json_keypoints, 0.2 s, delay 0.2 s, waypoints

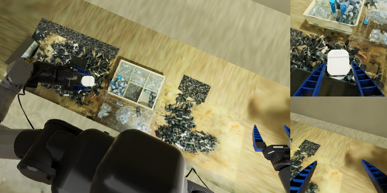R 335 -407 243, 74 32 -59, 40 -92 0, 102. L 242 355 37, 28 -65 -71, -92 -39 -1, 57. Camera 137 -3 1020, 15 7 -99, 41 -91 0
{"right": {"points": [246.8, -445.3, 314.1, 310.7, -350.8, 242.5, 359.8, -462.7, 242.9]}, "left": {"points": [208.1, 432.7, 121.7, 206.6, 339.7, 36.6, 277.5, 370.1, 37.1]}}

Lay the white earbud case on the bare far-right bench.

{"right": {"points": [253.3, -359.5, 287.4, 297.3, -253.8, 220.3, 365.7, -343.8, 218.8]}, "left": {"points": [210.8, 428.9, 145.8, 220.9, 340.8, 61.1, 267.1, 360.0, 61.5]}}
